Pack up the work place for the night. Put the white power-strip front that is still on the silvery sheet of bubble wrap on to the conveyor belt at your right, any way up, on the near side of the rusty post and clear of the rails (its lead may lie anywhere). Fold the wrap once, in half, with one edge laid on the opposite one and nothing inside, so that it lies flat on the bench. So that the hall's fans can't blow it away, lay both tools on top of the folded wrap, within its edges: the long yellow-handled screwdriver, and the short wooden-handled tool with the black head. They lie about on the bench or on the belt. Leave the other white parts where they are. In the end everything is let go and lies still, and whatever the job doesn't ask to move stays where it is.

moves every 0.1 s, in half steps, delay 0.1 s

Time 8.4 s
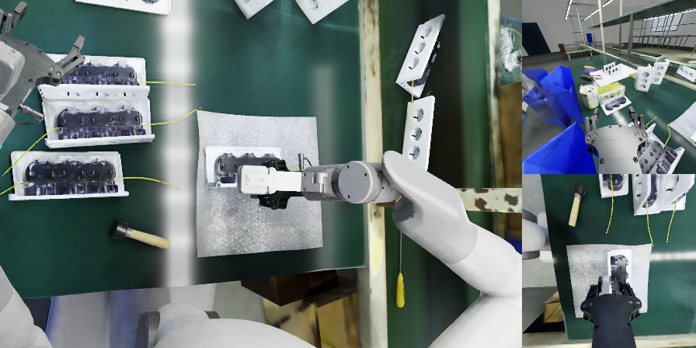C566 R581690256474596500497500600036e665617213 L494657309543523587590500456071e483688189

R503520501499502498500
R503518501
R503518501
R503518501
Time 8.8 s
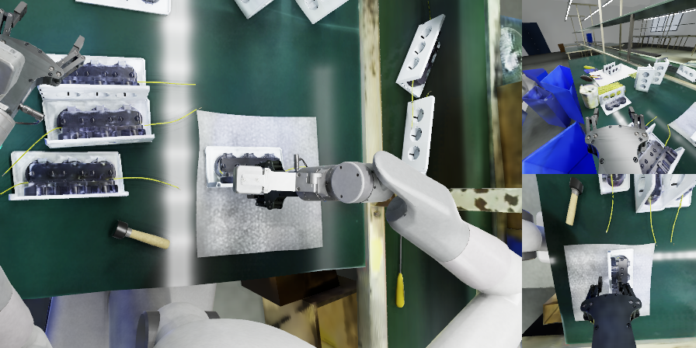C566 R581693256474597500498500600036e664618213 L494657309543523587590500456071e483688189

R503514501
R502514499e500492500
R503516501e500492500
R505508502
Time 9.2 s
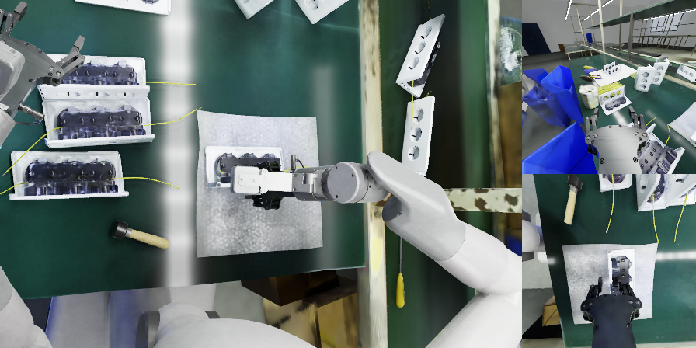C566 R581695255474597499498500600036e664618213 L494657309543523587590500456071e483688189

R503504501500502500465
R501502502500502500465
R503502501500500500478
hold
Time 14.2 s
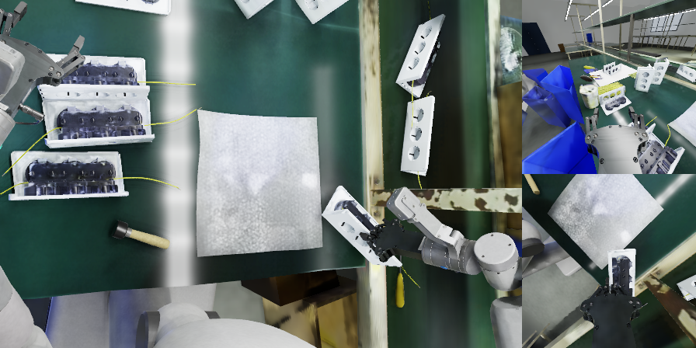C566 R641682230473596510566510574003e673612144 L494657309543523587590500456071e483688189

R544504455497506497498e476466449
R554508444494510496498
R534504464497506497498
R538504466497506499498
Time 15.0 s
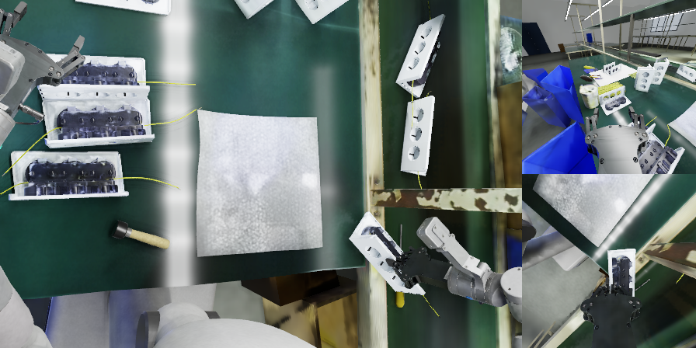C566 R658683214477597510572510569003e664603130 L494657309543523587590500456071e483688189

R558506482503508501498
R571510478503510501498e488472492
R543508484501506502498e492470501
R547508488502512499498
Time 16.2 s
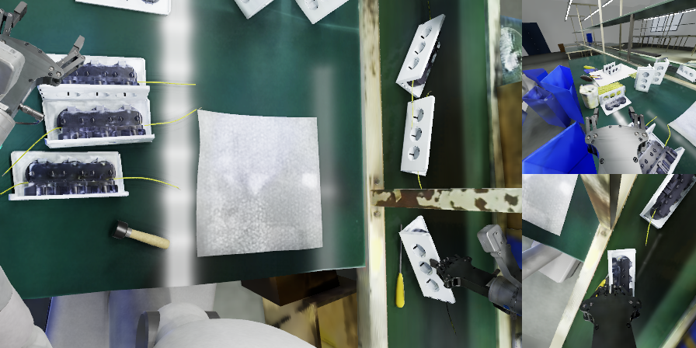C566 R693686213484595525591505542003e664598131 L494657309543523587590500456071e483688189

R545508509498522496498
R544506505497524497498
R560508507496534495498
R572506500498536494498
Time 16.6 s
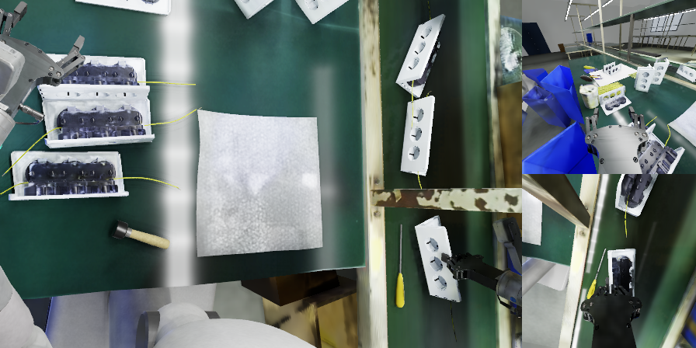C566 R706687215493596526598502518003e666601134 L494657309543523587590500456071e483688189

R570504492498534496498
R548504490498522496498
R544514486499516498498
R551524478500520500498
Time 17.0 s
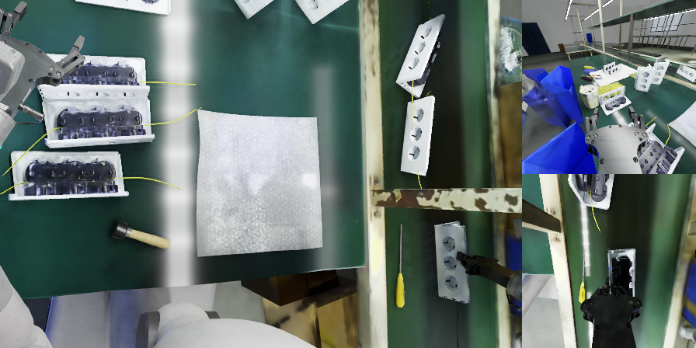C566 R717689213500596526600500501003e668603136 L494657309543523587590500456071e483688189

R540518481497514499498
R512528493
R499542498
R499530494
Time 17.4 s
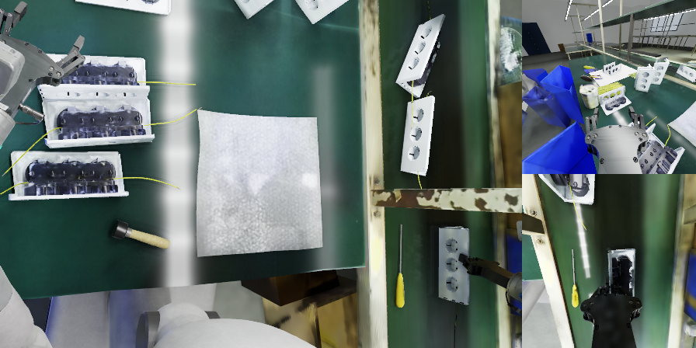C566 R721695212501597526600500497003e669604138 L494657309543523587590500456071e483688189

R500510496500500500528
R501502497500502500528
R500502496500502500521
R500504496500500500505
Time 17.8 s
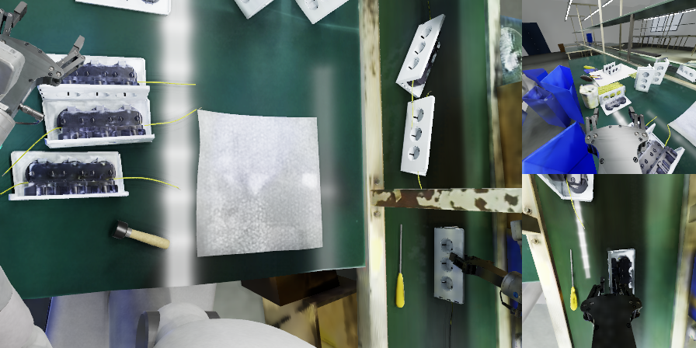C566 R721695212501596526600500497029e669604138 L494657309543523587590500456071e483688189

R500504496
hold
hold
R499486498
R499470498
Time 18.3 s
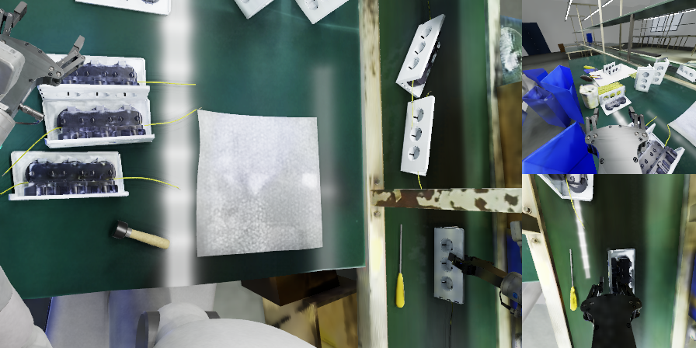C566 R721694211501597526600500497030e669604138 L494657309543523587590500456071e483688189

R501454502500500500506
R501448502500500500506
R501466502
R501490502
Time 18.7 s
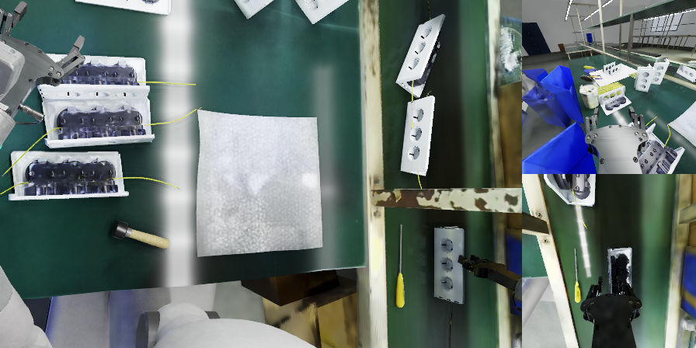C566 R721686211501597526600500496035e668603137 L494657309543523587590500456071e483688189

hold
hold
R482496519508494503500
R466494536514490507500
R454490544519486509500
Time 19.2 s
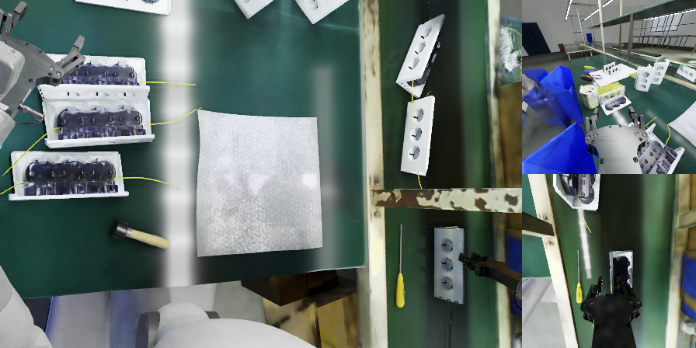C566 R718685215498595531600502500035e668603136 L494657309543523587590500456071e483688189

R446488547521482508500
R458490533518484506500
R451492528516480506500
R439490526518474506500
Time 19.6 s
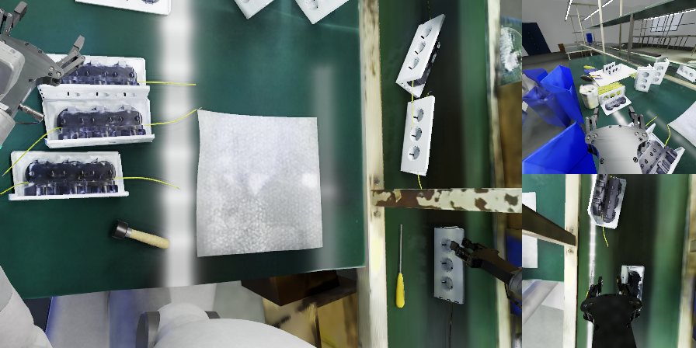C566 R706683224487589543598506517035e667604134 L494657309543523587590500456071e483688189

R455492517512482503500
R452494510511482504500
R435494510513476505500
R449496507511480504500
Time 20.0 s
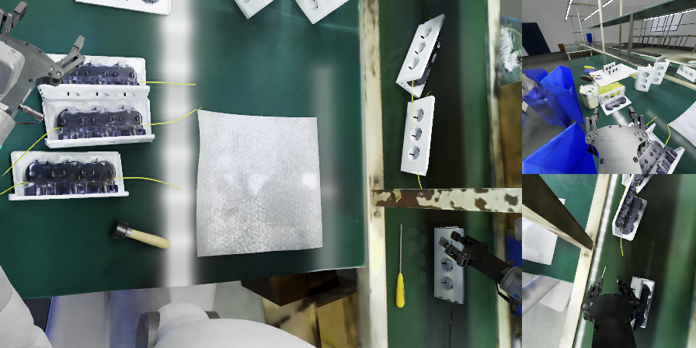C566 R696682226478585548595507531035e665604131 L494657309543523587590500456071e483688189

R449500498510480502500
R436504493510474502500
R447506492507478501500
R447508499504480500500
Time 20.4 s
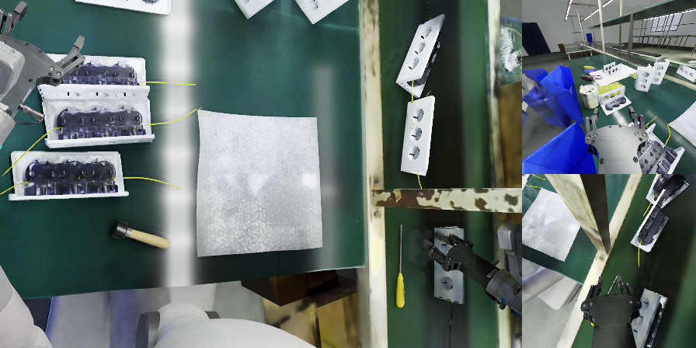C566 R685682225469582549588506546035e664603129 L494657309543523587590500456071e483688189

R435512502502478499500e498484501
R427514503502476499500e500482504
R430518499499476498500
R431520501498478496500
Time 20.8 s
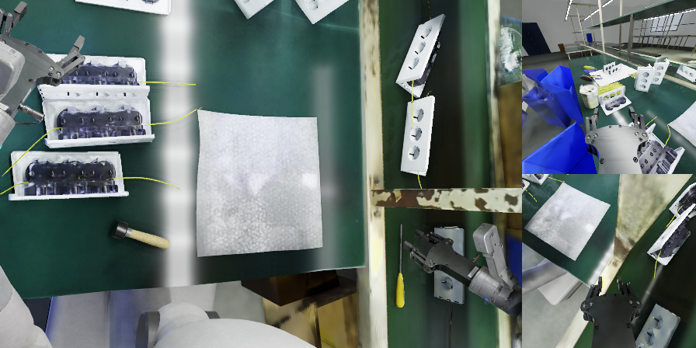C566 R670686226462582543579504562035e664601130 L494657309543523587590500456071e483688189

R428520505498478494500
R453512503498486496500
R455510511494488496500
R444514517490484491500
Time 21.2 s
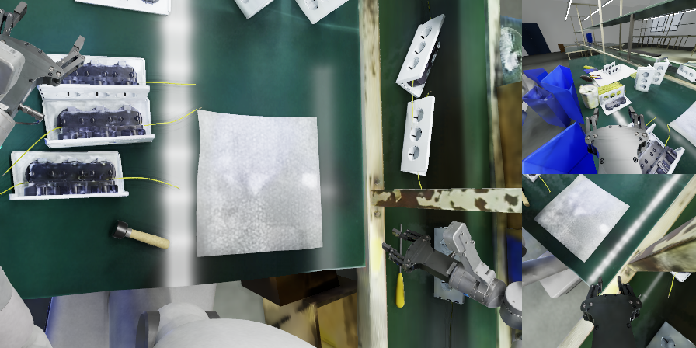C566 R660689226461584537573504569035e665601132 L494657309543523587590500456071e483688189

R429514522490480491500
R456506514493488494500
R457504516495488493500
R445510524491484489500
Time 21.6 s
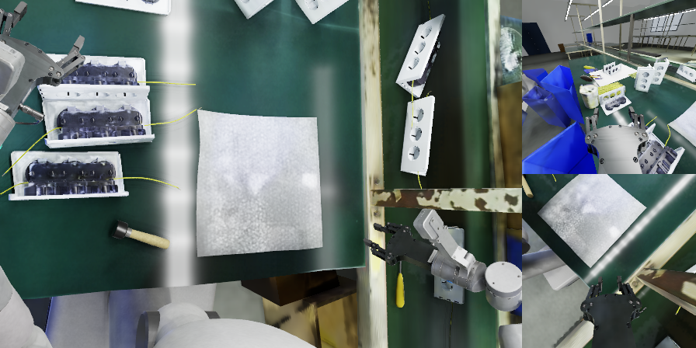C566 R648691230464590525564505576035e670604139 L494657309543523587590500456071e483688189

R429510528491480489500
R432508534493480488500
R435506536493480488500
R434506539493480490500
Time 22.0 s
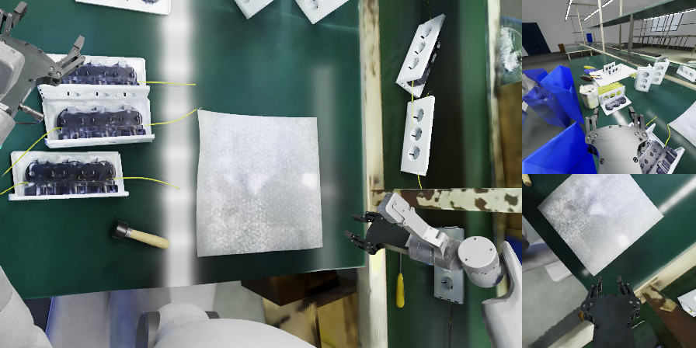C566 R637693236469594516556504583035e674608149 L494657309543523587590500456071e483688189

R456504525498486494500
R459504526499486498500
R453508538497482499500
R440508548497478499500
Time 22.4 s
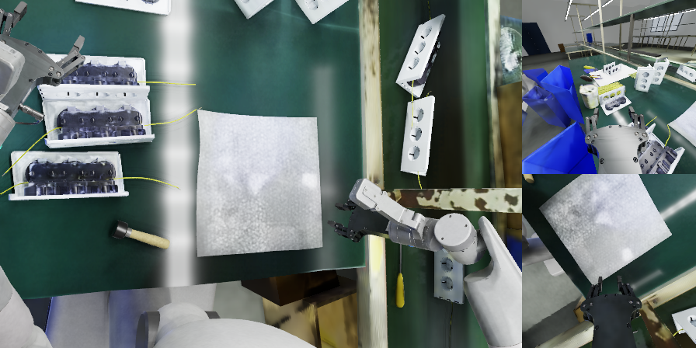C566 R628695242471595510545505589035e677614162 L494657309543523587590500456071e483688189

R463502531499488498500
R467504534501488502500
R461510547501484502500
R449514554501482502500
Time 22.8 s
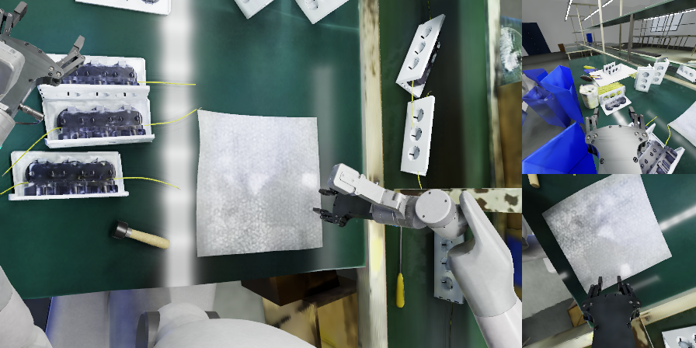C566 R619697250470595506536505593035e678620176 L494657309543523587590500456071e483688189

R468508533501488502500
R471510534502488504500
R463514546502486504500
R451516554502482504500
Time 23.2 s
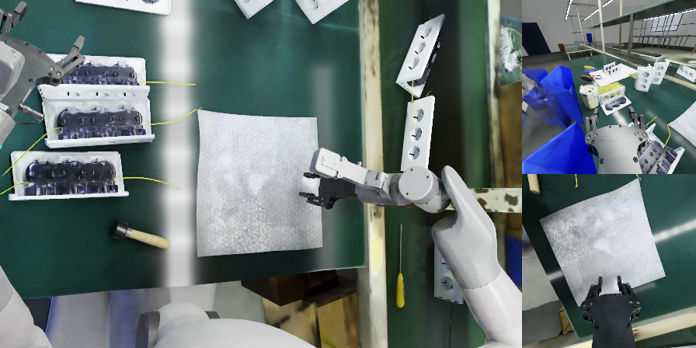C566 R611700260467595503524505597035e675625189 L494657309543523587590500456071e483688189

R471510534503488503500
R471512534503490503500
R464516548503488503500
R454518555504484505500
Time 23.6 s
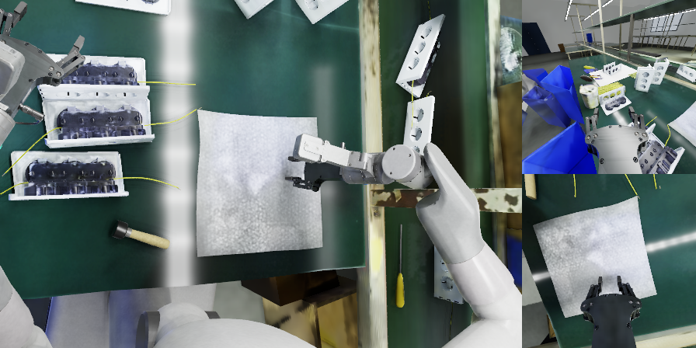C566 R605702267465594503517503599035e671628198 L494657309543523587590500456071e483688189

R474510535503490503500
R478510535503492501500
R473512553503488503500
R466512558504488505500
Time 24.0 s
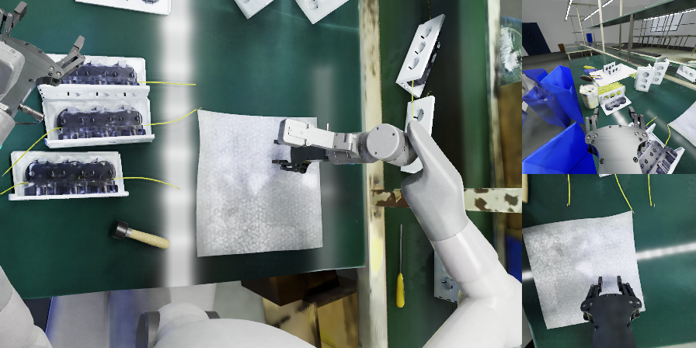C566 R599705276463593502508501600035e666631207 L494657309543523587590500456071e483688189

R480508539503492503500
R488506533501494502500e479488533
R494504537499494503500e478484535
R497502538
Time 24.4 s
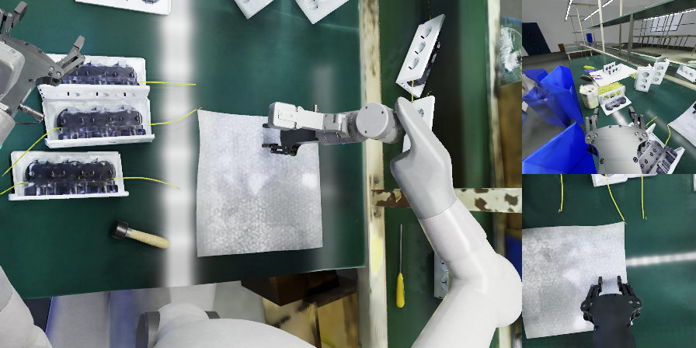C566 R595707285461592501502500600035e661631215 L494657309543523587590500456071e483688189

R497502528500496500500
R496502521
R497500519
R498500516501498502500e491484515
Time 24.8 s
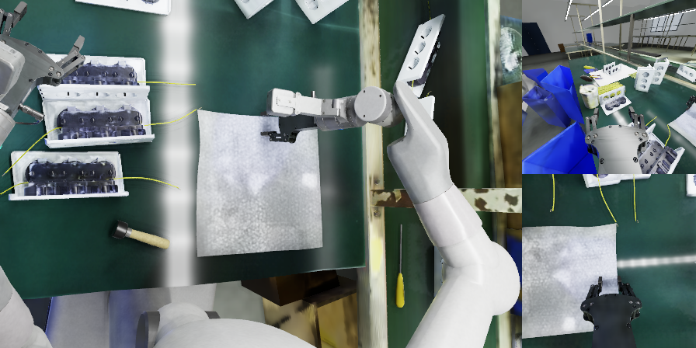C566 R595707289461592500501500600035e657630219 L494657309543523587590500456071e483688189

R498500516e491482515
R502500519502498499500
R498500516
R499500507
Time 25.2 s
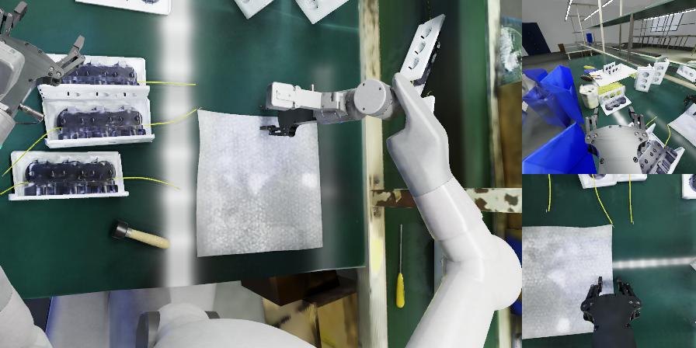C566 R594707292460591500499500600035e656628222 L494657309543523587590500456071e483688189

R499500503
Re498490505
Re498490505
hold
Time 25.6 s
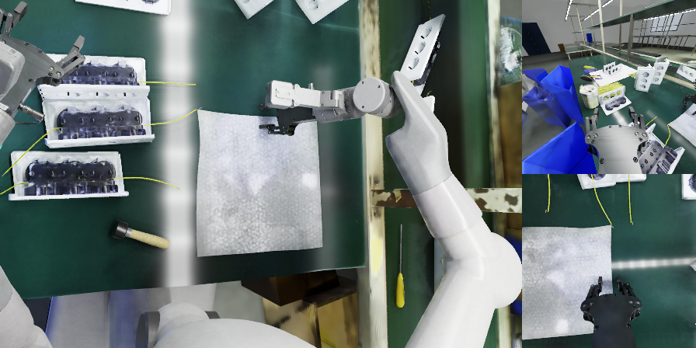C566 R594707292460592500499500600035e655628222 L494657309543523587590500456071e483688189

hold
hold
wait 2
R500506500
R500510500500498500500
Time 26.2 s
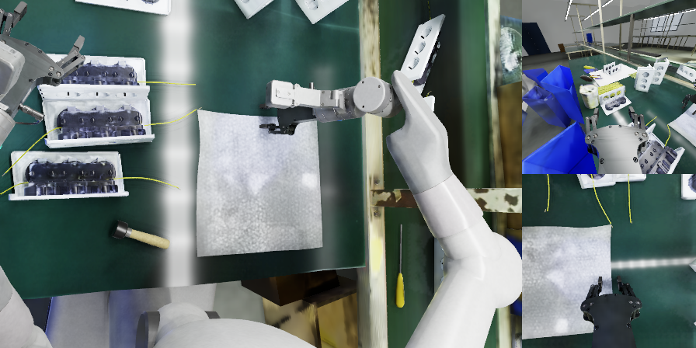C566 R594708293460591500499499600035e655628223 L494657309543523587590500456071e483688189

R501514497
R502516495
R503516497
R503516497e497492503
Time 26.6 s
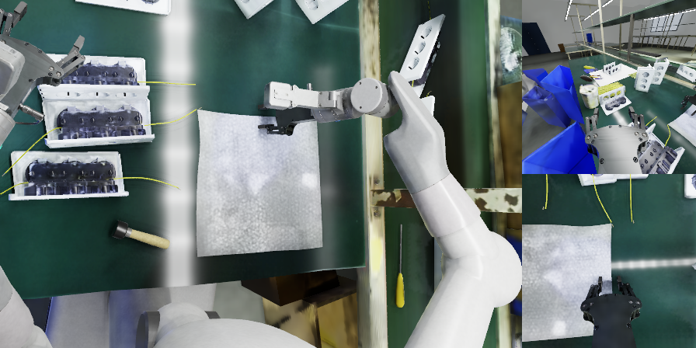C566 R594710293459591500498500600035e655628223 L494657309543523587590500456071e483688189

R501514497e498490505
R503510501
R500510500
R501510497
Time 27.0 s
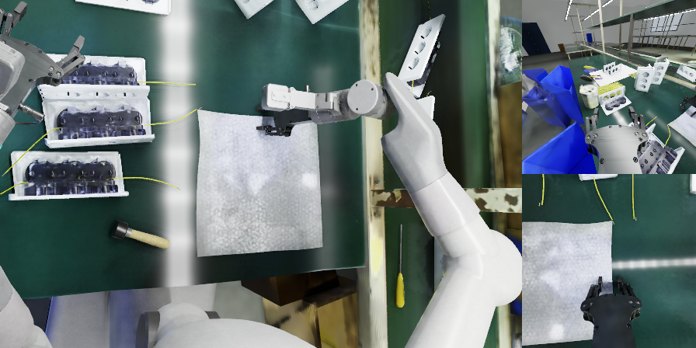C566 R594712293460591500498499600035e654627223 L494657309543523587590500456071e483688189

R501512497
R500500500
hold
hold
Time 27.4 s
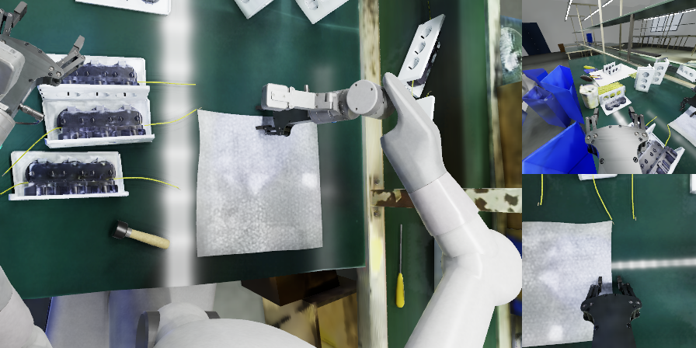C566 R594712293459591500498500600036e654628223 L494657309543523587590500456071e483688189

hold
R500502500500500500464
R500502500500500500464
R502502499500500500478
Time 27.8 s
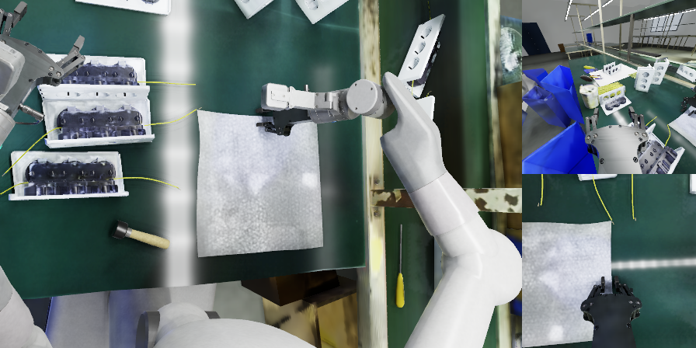C566 R594712293459591500498500600008e654627224 L494657309543523587590500456071e483688189

R500502500500500500493
R500502500500500500493
R500500500500500500493
R500474496
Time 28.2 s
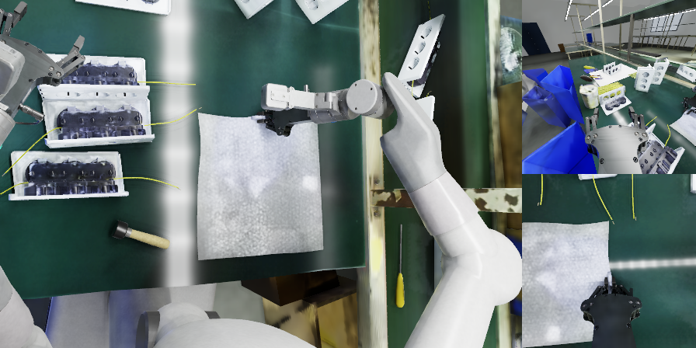C566 R594713293460591500498500600008e654627223 L494657309543523587590500456071e483688189

R499448494
R500458500
R499482503
R498496501
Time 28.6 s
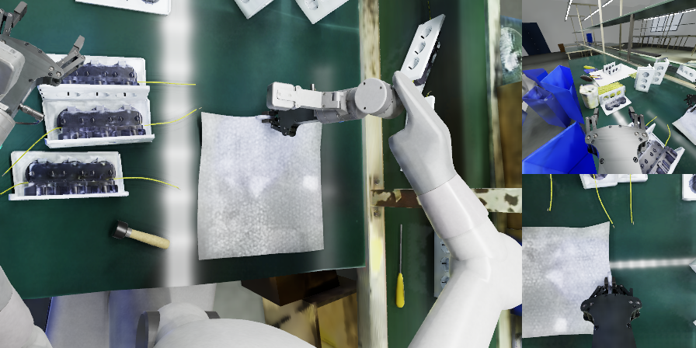C566 R594707292460592500498500600008e656625223 L494657309543523587590500456071e483688189

R498496501
R498496501
R498496501
R498496501
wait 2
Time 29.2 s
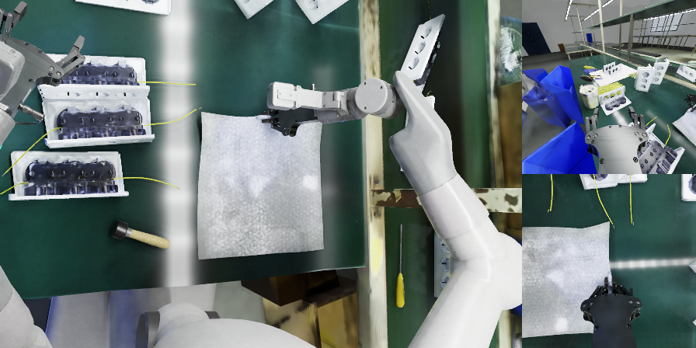C566 R594706292460591500498500600008e657624221 L494657309543523587590500456071e483688189

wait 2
R502476488509500501493
R501454478517498499493
R504432459513498499493
R503420442
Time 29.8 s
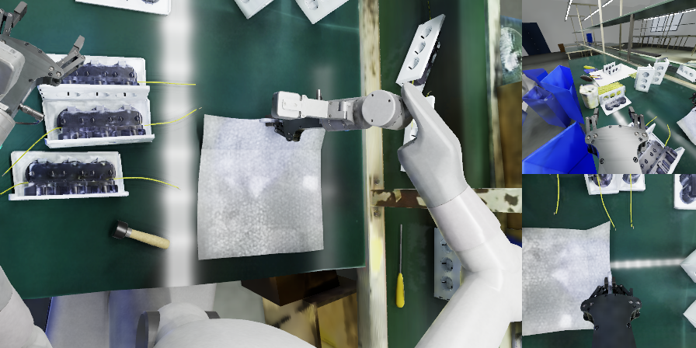C566 R594698287460591506498493600008e662621216 L494657309543523587590500456071e483688189

R503424427494500501493
R501434417487500501493
R502454423487500501493
R503472431491500499493
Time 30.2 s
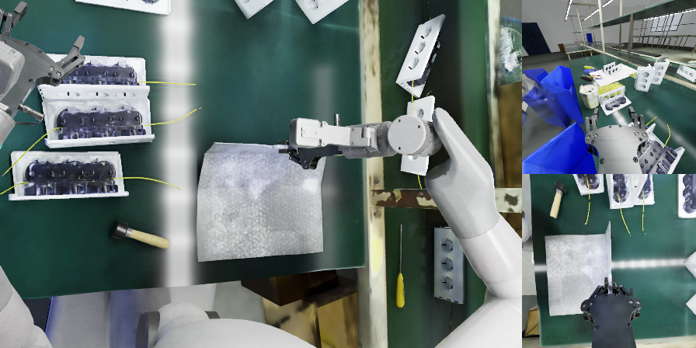C566 R595685270459591499498501600008e669616207 L494657309543523587590500456071e483688189

R503480436493500499493
R501488432494500501493e518480462
R502494429494500501493e519482457
R507500430493500499493
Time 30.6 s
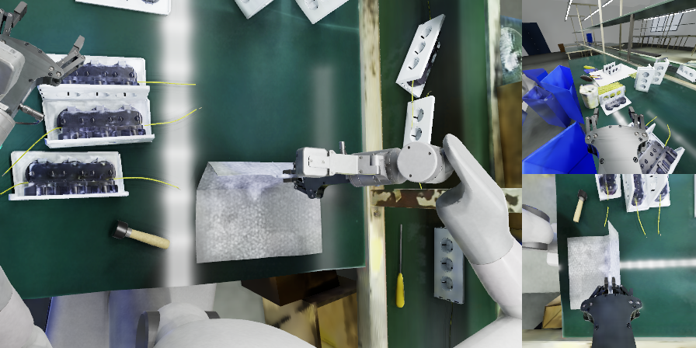C566 R595682256459591494498506600008e672613199 L494657309543523587590500456071e483688189

R503508431
R503516431496500500493
R502520429493500499493
R504530433493500499493
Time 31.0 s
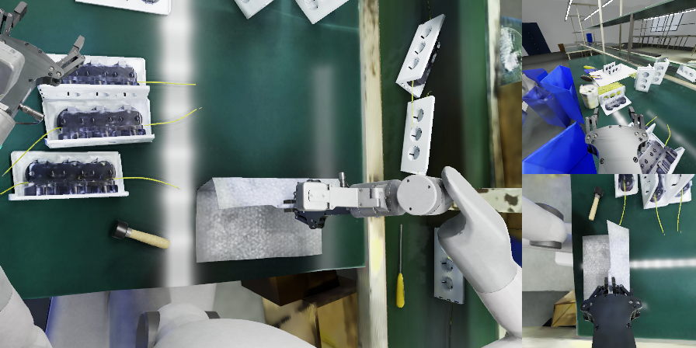C566 R595684242460591490498510599008e676613190 L494657309543523587590500456071e483688189

R503538436494500501493
R503540436494502501493
R502548443
R503556451
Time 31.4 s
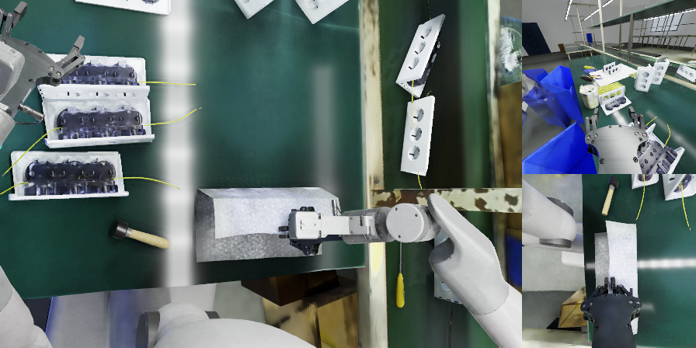C566 R595692230460591488498512599008e677615182 L494657309543523587590500456071e483688189

R504558453496500500493
R501560456492500501493
R497564458490500502493
R500560474489500500493
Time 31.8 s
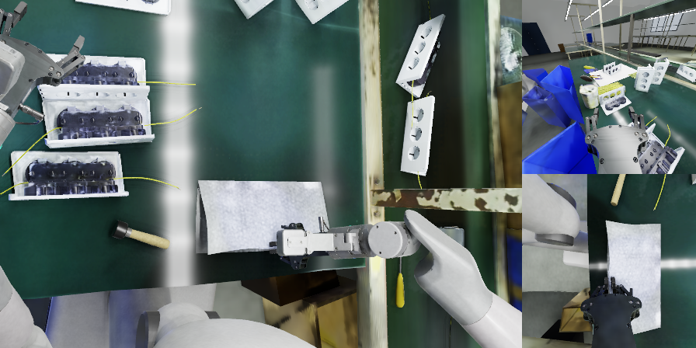C566 R596703222459590485498516599008e677617180 L494657309543523587590500456071e483688189

R502552488488500498493
R502530499493500499518
R502512499497500499518
R501504497500500500514
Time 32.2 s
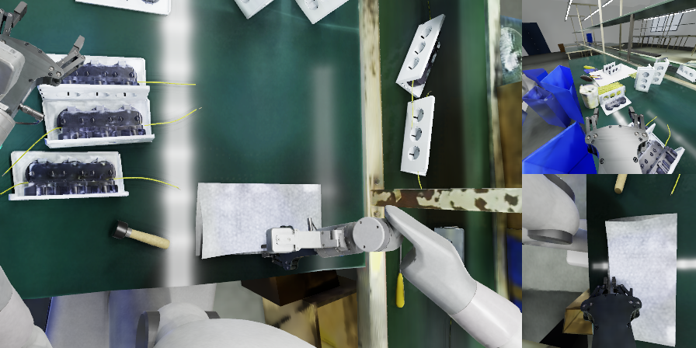C566 R596710221459589480498521598024e677619183 L494657309543523587590500456071e483688189

R501504497
hold
hold
hold
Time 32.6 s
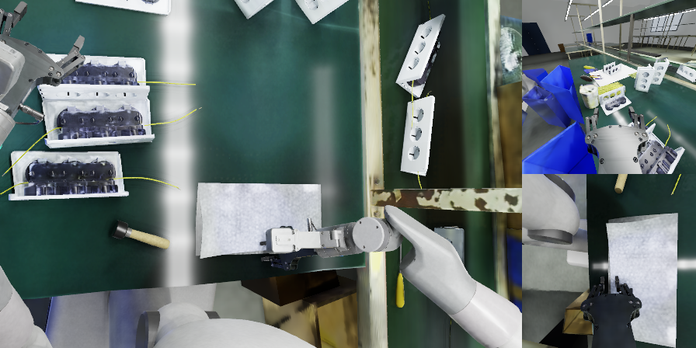C566 R596710220459589480498521598025e677619183 L494657309543523587590500456071e483688189

R500476500
R500450500
R500426504502500499521
R500416504502500499521
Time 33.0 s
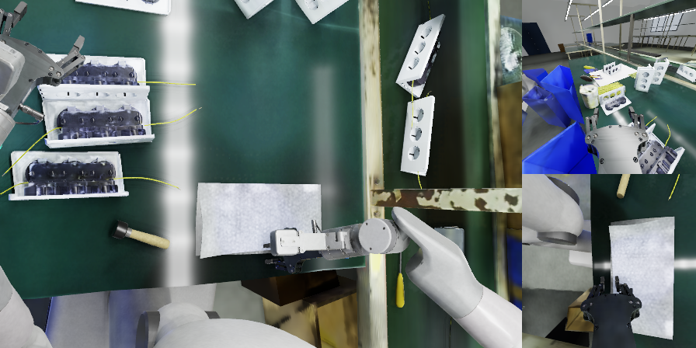C566 R596702220460589479498522598033e677617181 L494657309543523587590500456071e483688189

R499448507503500501513
R499484507
hold
hold
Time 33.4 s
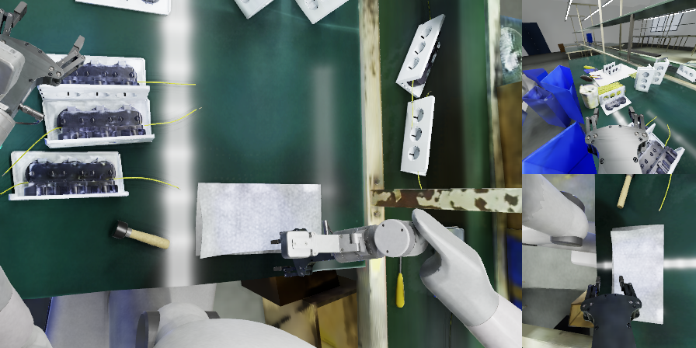C566 R596695220459589480498521598045e677616181 L494657309543523587590500456071e483688189

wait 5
R480504515497504503496
R461512532494510507500
R450516535492514506500
R442516531492514506500
R443514529493512505500
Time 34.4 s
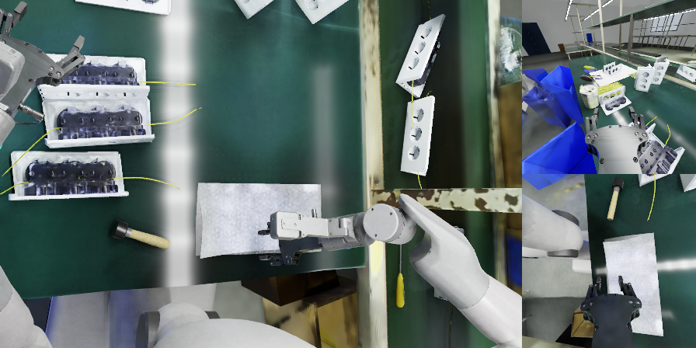C566 R585697227453586480506526596042e675618190 L494657309543523587590500456071e483688189

R440514522497514503500
R434512519499514503500
R437508512496512502500
R437508510498512501500
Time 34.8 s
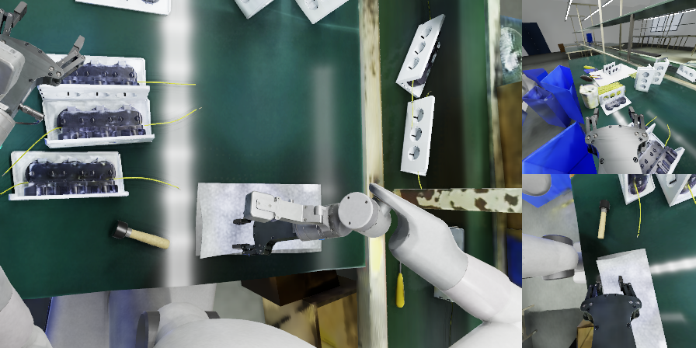C566 R573699232449585484516528595042e671623200 L494657309543523587590500456071e483688189

R430508510501510502500
R433506507501508502500
R433506505502510499500
R429506502504510498500
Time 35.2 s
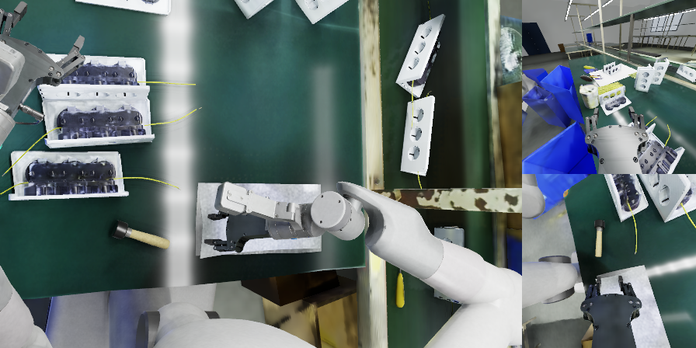C566 R559700235448585490525526593042e665631209 L494657309543523587590500456071e483688189

R431504497504506500500
R430500493506506498500
R431500492508506494500e447518553
R435498491507504497500e447500555
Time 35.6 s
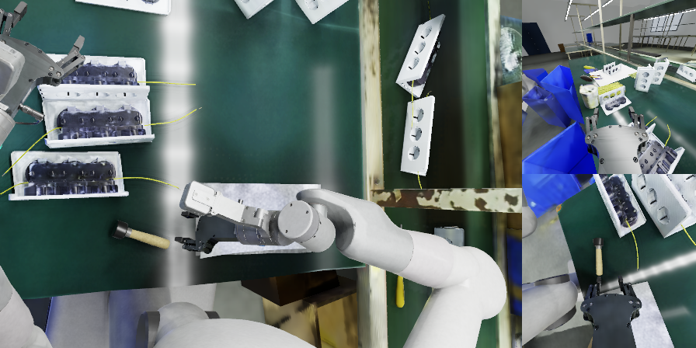C566 R543700235450586498532521592042e655638218 L494657309543523587590500456071e483688189

R463500496505500496500
R472496495506500493500
R472496495507502491500e461476541
R468492492506500493500e460462543
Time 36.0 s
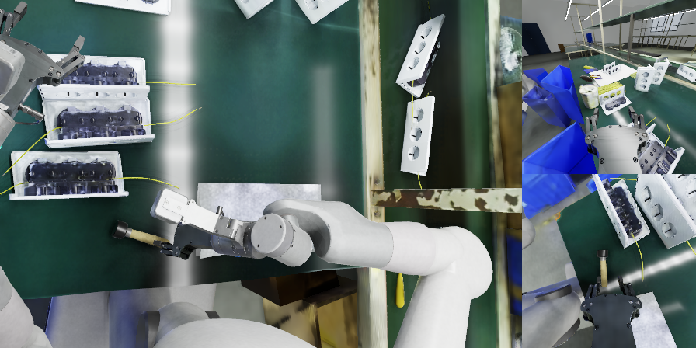C566 R537699234453588501534517592042e648637225 L494657309543523587590500456071e483688189

R480496498506500493500
R482496499505500496500
R486498497503500497500
R487498499502500495500e475468524
